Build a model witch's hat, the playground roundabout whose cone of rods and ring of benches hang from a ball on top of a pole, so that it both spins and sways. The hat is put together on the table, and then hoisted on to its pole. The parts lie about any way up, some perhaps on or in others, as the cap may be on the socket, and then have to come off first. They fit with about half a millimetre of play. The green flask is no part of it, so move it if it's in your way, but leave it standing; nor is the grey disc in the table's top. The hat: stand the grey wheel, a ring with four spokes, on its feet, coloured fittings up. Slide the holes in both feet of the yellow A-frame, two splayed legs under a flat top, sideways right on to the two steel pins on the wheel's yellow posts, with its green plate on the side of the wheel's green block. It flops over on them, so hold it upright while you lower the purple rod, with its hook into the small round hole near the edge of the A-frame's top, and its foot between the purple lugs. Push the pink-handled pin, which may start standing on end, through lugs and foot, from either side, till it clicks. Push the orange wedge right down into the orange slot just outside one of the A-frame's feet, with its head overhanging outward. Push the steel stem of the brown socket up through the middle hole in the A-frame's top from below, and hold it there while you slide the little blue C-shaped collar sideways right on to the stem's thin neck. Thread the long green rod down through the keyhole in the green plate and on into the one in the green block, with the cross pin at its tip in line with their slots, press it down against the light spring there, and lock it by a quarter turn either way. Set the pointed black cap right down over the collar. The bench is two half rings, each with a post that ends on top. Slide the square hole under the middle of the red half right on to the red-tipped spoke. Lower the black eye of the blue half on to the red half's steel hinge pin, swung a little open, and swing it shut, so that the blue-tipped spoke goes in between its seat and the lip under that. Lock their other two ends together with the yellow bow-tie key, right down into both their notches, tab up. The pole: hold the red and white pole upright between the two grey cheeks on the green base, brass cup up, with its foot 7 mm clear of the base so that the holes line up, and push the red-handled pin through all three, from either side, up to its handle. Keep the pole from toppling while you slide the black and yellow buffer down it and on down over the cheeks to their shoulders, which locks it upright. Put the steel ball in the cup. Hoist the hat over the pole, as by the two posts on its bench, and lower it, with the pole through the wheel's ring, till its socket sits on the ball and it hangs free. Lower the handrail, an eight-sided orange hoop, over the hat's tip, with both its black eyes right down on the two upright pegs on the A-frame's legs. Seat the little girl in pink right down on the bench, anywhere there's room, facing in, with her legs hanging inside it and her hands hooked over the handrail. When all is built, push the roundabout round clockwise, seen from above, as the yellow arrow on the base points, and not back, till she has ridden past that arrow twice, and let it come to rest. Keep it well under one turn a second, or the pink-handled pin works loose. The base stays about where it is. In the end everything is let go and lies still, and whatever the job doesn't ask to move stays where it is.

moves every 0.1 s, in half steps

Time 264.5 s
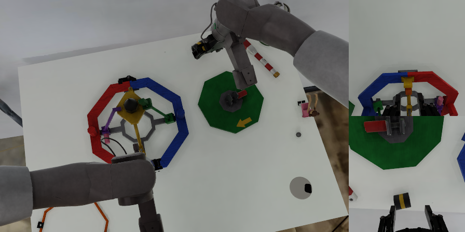C571 R523720370482597518412492454053e581630299 L483722291495597525402500478029e417617254

R502528551512464488500
R501542537508478491500
R500542520503490494500
R500532508
R501516504
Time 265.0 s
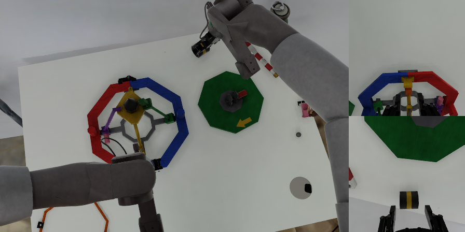C571 R523726377484597521419499441053e570636300 L483722291495597525402500478029e417617254

R502508500
R502504500
hold
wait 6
R497514504
R497526506
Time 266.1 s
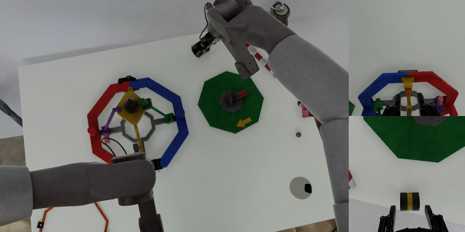C571 R523728378484597521419499441053e568638299 L483722291495597525402500478029e417617254

R497530504
R499524504
R499518504
R499516504
R498514502
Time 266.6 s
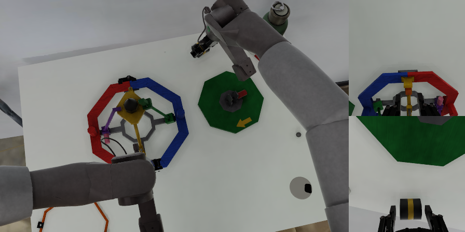C571 R522733379484597521419499441053e564643298 L483722291495597525402500478029e417617254

R498514502502502500493e494514497
R500514502502500500493
R498510500
R500506500
R500502500500500500460
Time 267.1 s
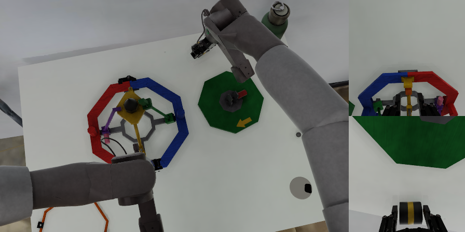C571 R522736379484596521419499441043e563645298 L483722291495597525402500478029e417617254

R500502500500502500460e494508497
R500502500500502500461e494508497
R500502500498500500461
R502502500498500500461
hold
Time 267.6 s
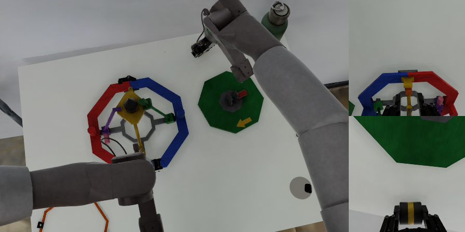C571 R522736380484596521419499441040e561646298 L483722291495597525402500478029e417617254

hold
hold
hold
hold
hold
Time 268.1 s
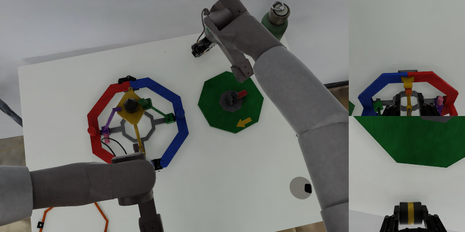C571 R522736380484596521419499442040e562646298 L483722291495597525402500478029e417617254

hold
hold
R500482500
R502464500
R519442483502516502490
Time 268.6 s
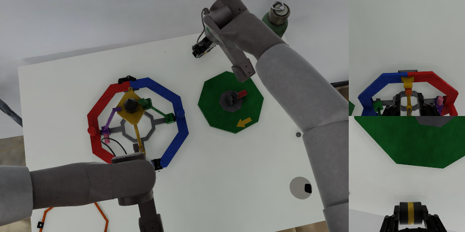C571 R523733378486597521418500443040e566643298 L483722291495597525402500478029e417617254

R537426466504534503490
R555434435499548504490e659432500
R567440417499558504490e656440485
R584456402498566502490e650452474
R594468394496570499490e637466465
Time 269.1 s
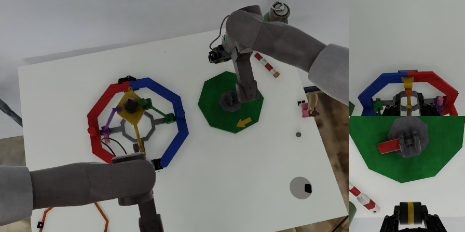C571 R534725368492596526403499475040e591633298 L483722291495597525402500478029e417617254

R589480395496566499490e615480461
R572486410498556502490
R566490421500554502490
R568492423500554502490
R570498422500556502490
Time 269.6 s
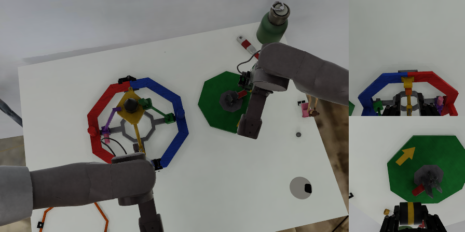C571 R556723342508597523406499534040e615631288 L483722291495597525402500478029e417617254

R572502422500556502490
R570512422500554502490e550490461
R570520424498554500490e544490464
R553530445498540498490
R536542462500528500490
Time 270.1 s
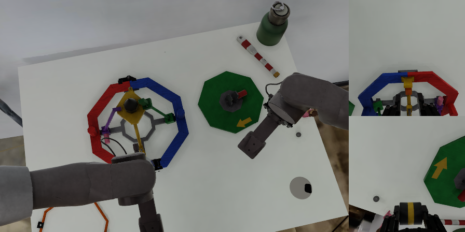C571 R572729326517597517429500571040e625631280 L483722291495597525402500478029e417617254

R516540479500514502490
R508530491
R502512502e493490507
R502502502e493486507
R502494509
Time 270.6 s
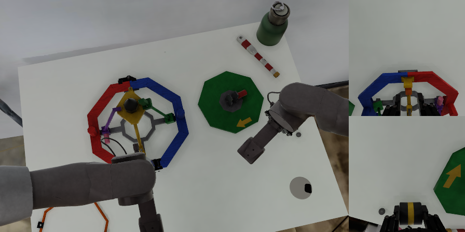C571 R573735323517597516432500573040e625632280 L483722291495597525402500478029e417617254

R501494506
R499496504
R499496506
R499496504
R501498504
hold
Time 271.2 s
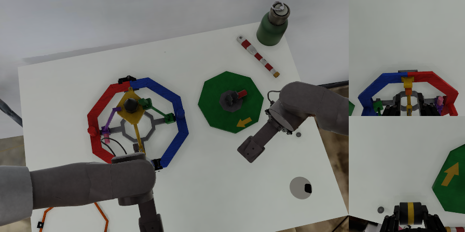C571 R573734324517597516432500573040e625631280 L483722291495597525402500478029e417617254

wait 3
R500504500
R498508500498498502490
R498510498
R500508498
R500506498
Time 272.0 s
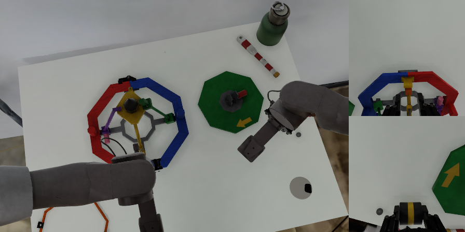C571 R573735324516597516432499573040e625632281 L483722291495597525402500478029e417617254

R500506498
R498504498
R498504498
R498504498
R500504498
R500504498
R501504496
R500504498
R500504498
R501504496498500500514
R501504496500500500508
R500502498500500500506
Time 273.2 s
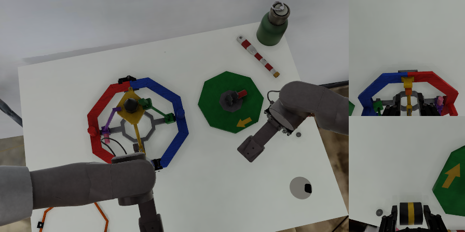C571 R573736324516597516432500573048e625632281 L483722291495597525402500478029e417617254

hold
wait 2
R498496498
R498490498
R496480497500500500505
R494470499500500500505
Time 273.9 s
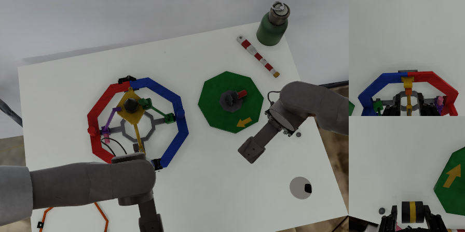C571 R573735323517598515431501573048e625631280 L483722291495597525402500478029e417617254

R490462498
R490458498
R492468500
R493478503
R496490501e498484500
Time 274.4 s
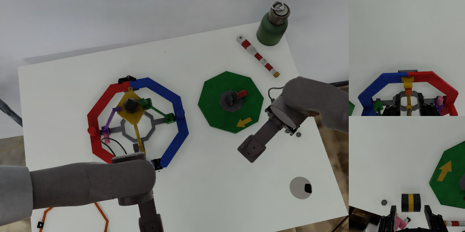C571 R572727322516598515431501573051e626629279 L483722291495597525402500478029e417617254

R498494502e498486500
R500496502
hold
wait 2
R498500510501508504500
R499500518501516506500
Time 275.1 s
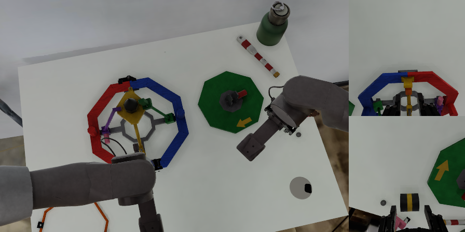C571 R571727322515598515433500574051e626628279 L483722291495597525402500478029e417617254

R498498540500534510476
R496498554501546515476
R495496568503554517484
R495498570503556519500
R494496574503558519500
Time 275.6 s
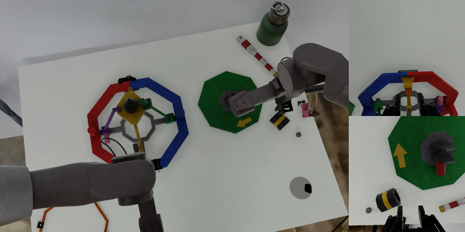C571 R570726335507599511468492594028e624630282 L483722291495597525402500478029e417617254

R495498570501558518500e481512517
R493498570503556519500
R496498573503556519500
R495498570500558520500
R495498570501558518500
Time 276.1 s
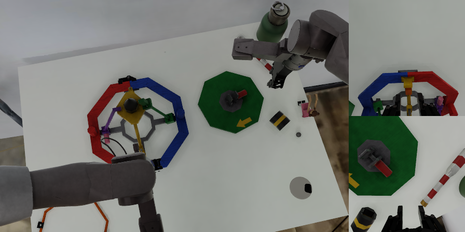C571 R568725352495599511521491597028e619635286 L483722291495597525402500478029e417617254

R493498570503558519500
R493500570503558519500
R495500568500558520500
R493500568500556520500
R492516553499544514500
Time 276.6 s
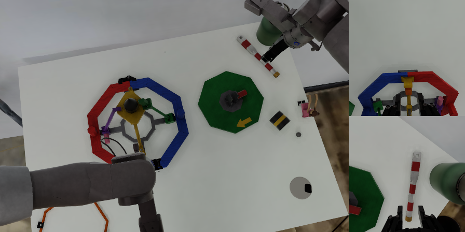C571 R566724370486597518567497574028e613643289 L483722291495597525402500478029e417617254

R489534539500530510500
R490536519499514506500
R497530507
R499516504
R502508500e498494502
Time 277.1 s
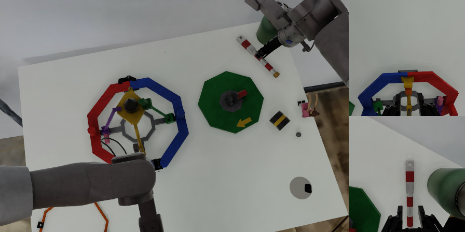C571 R564730375483597519576501565028e607649291 L483722291495597525402500478029e417617254

Re500492502
R506498503
R502498502
hold
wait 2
R499514504
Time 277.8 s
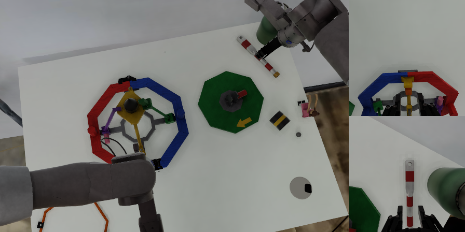C571 R564731376483597520576500565028e607648292 L483722291495597525402500478029e417617254

R497524506
R495528503
R496524501
R498520502
R498520502
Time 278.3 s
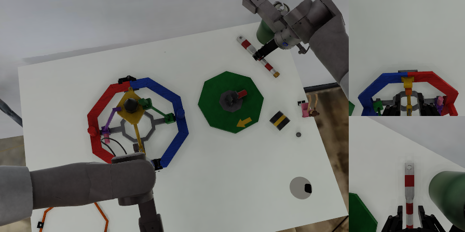C571 R563736377483597520576500564028e604650293 L483722291495597525402500478029e417617254

R498518500
R498516500500500500493
R498516502500500500493e491494504
R498512502500500500495e491492506
R504504503
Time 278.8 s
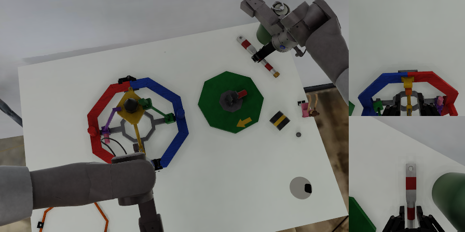C571 R563739377483597520576500564021e603650293 L483722291495597525402500478029e417617254

R502500502500500498478
R500500500500500500479
R498498500500500500487
R500498500500500500487
R500500500500500500487
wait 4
R500482500 L507496503505502495500
R500464500 L513492507510502488500
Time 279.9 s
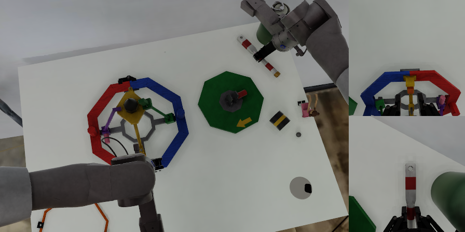C571 R563739377484597519577500564014e603650293 L483722292496596527402502479029e417617254

R499450475502482500490 L525486507519504477500
R496446446502462498490 L535480509526506468500
R500454425501450496490 L542478506530508461500
R498460416503444496490 L542480506530508459500
R495468420504440499490 L542482504530508459500
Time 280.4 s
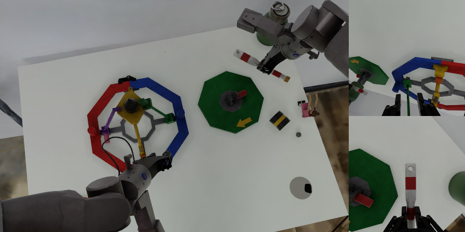C571 R562727361478597513546498589014e616639287 L495715297529580552408538493029e405623243

R492472427504438501490 L542482504530508459500e455570449
R490476437504438501490 L542484504530508459500e460580452
R489478443506438501490 L542484506529506457500
R488480447507438503490 L541484508529506457500
R487482451507440503490 L537488509530506459500
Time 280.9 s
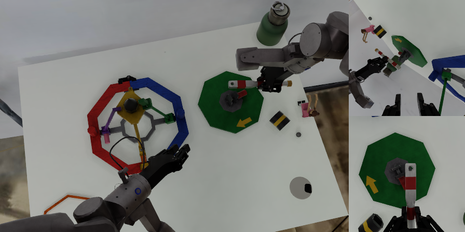C571 R559722347472596504496494600014e624634282 L506707300557548567427567515029e399637235

R487484453507440505490 L539490509530506461500e505582495
R482486454507438505490 L541490508530508461500e514588501
R484488456509440508490 L541496520522506470500
R484486458511440508490 L541506530512502482500
R486488459510440510490 L532504526505500493500
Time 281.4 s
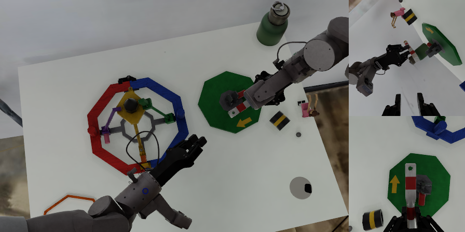C571 R554718334466594493440484579014e627633279 L518704305570512570450579536029e404654239

R482488458510440512490 L521504516
R483488460512440512490 L508504510
R483488460513440515490 L503502505
R481488460513442517490
R482488458513444517490
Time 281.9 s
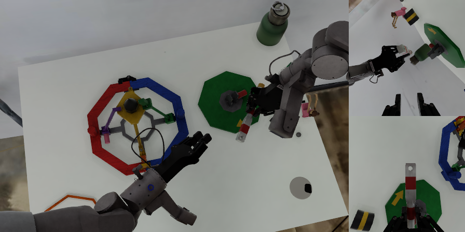C571 R550715323460590483412467534014e628633278 L520704306570512570451579536029e406656241

R480488457515444517490
R480488457515442519490
R480488457516442521490
R481488460516444521490
R479490459516446523490
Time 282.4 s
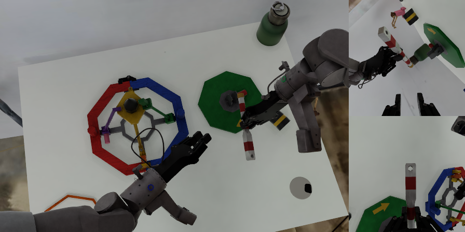C571 R545712313455586475416450480014e629635277 L520704307570512570450579536029e406656241

R477490461516446525490
R479492463516446525490
R482488466521436526490e486466511
R479490463525428531490e488488512
R475492459526422535490
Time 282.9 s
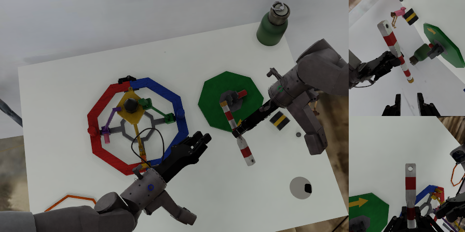C571 R540711309450581470436442449014e627631279 L520704307570512570450579536029e406656241

R471498468527418538490
R468506476527418540490e463492534
R476512485522432533490e459492535
R485514501514456521490
R488506510510478512490
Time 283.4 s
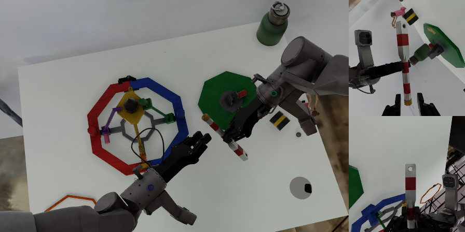C571 R533711306447574458490445417014e620631285 L520704307570512570450579536029e406656241

R493506505505488505490
R498504502502494502490
hold
hold
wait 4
L508502510
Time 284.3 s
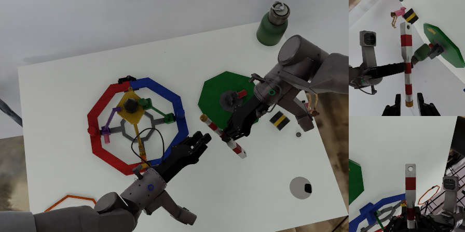C571 R532712306447573457496447415014e619631286 L520704307570512570450579536029e406656241

L517502519500502498500
L521500520
L517502516500502500496
L514502511
L510502510
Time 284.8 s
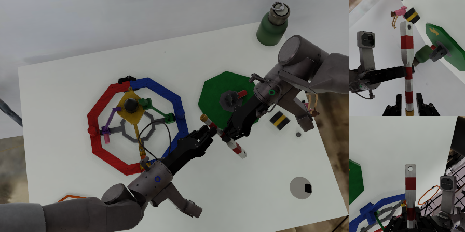C571 R532712306447573457496447415014e619631286 L523705311571511570451579536026e409658245

L511502508
L511502508500500500495
L511502508500500500495
L507502507
L503500505
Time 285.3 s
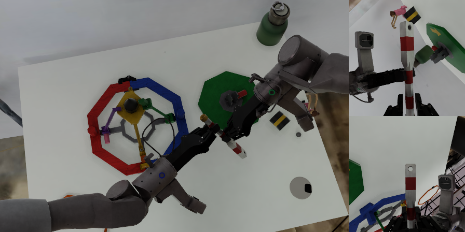C571 R532712306447573457496447415014e619631286 L526705313571511570451579536021e411659247

L502500500500500500479
L502500498500500500479
L502500498500500500487
L500500498500502500487
L500500498500502500487
hold
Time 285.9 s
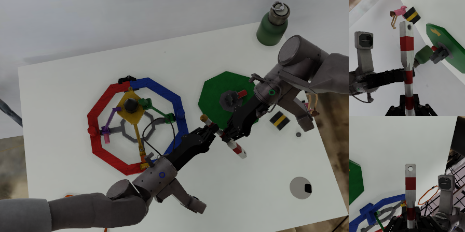C571 R532712306448573457496447415014e619631286 L526705313571511570451579536014e411659247

hold
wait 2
R498500500500500500514
R498500500500500500507
R500500500500500500505
hold
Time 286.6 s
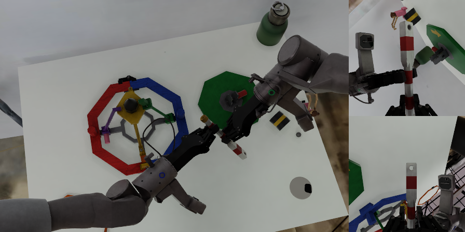C571 R532712306448573457496447415021e619631286 L526705313571512569451579537014e411659247

hold
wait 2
R502496502
R506492503
R510484510500500500505
R516480513500500500505
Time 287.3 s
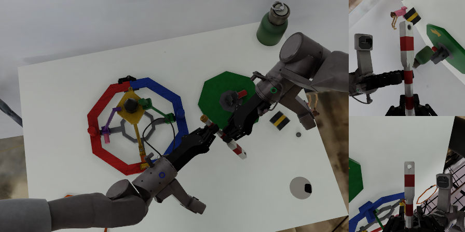C571 R533710307447573456496446416023e619630286 L526705313571512569451579537014e411658247

R521476518
R524474521
R519480518
R512488512
R507496505e498484500
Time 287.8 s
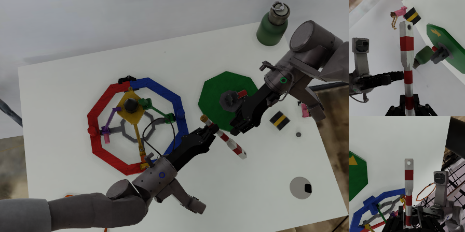C571 R537705310447573456496446416025e620628285 L526705313571511569451579537014e411658247

R504500503e498486500
hold
hold
hold
R506506511506496501500
R510512522509492504500
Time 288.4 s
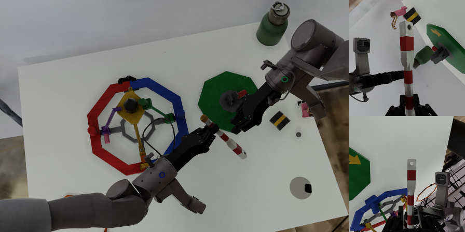C571 R537706312447573457499449414025e619627285 L526705313571511569451579537014e411658247

R522524545517482505500
R531534559525476507500
R537540572529474508500
R538542577531470508500e467508522
R538544579533470506500e463510523
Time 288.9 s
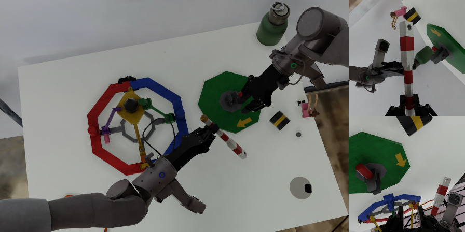C571 R544713327450578463521470407025e614629289 L526705313571511569451579537014e411658247

R542544579533470506500
R541544581531470508500
R540544579531472508500
R518548552524480505500
R503552527514488503500
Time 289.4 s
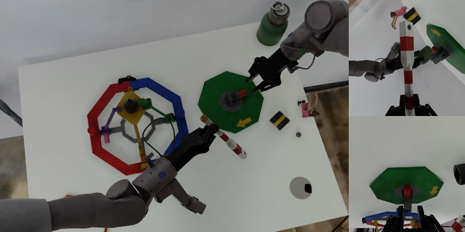C571 R553724346453584475547500412025e606635294 L526705313571511569451579537014e411658247

R491540504504494501500
R493528497e482504507
R494512497e489496504
R502506498
hold
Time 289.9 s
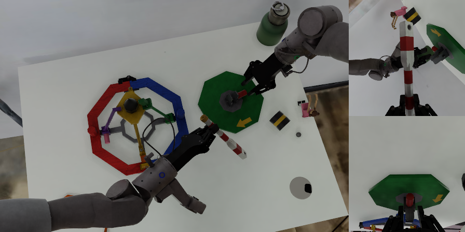C571 R551729346453584475548500412025e603637295 L526705313571511569451579537014e411658247

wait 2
R496514497
R491524494498498500500
R490526490
R489520492
R491516496
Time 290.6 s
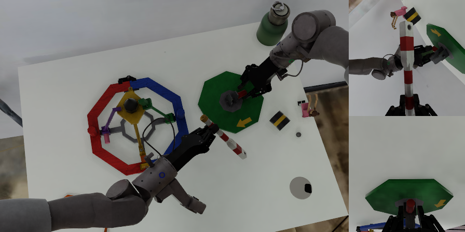C571 R549733345453584474549500413025e601639296 L526705313571511569451579537014e411658247

R491514494
R493512495
R493512493
R493516493
R495512493
